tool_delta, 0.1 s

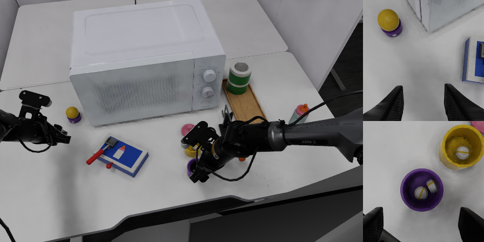R 64 704 372, -24 94 23, 67 -1 74, 74. L -353 656 444, 14 85 50, 95 2 -30, 39. Camera 796, 0 80 59, 100 0 0

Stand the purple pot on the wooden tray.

R505499508501502501501 L510472501502499495501
